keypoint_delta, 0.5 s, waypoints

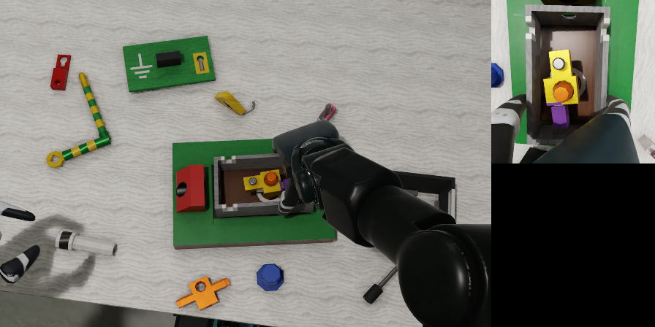R 54 929 307, -19 98 -10, -5 9 99, 82, tips -3 37 201, 3 132 199, -12 80 139, -35 88 135, -57 99 133. L -261 783 186, 93 30 21, -30 33 90, 40, tips -16 76 182, -7 168 173, 5 111 123, 28 117 119, 51 127 115. Camera 1006, 0 94 33, 100 0 0

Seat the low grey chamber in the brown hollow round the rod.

R496501499492506555495492466 L500500500498502505502498495t500501500i500500500
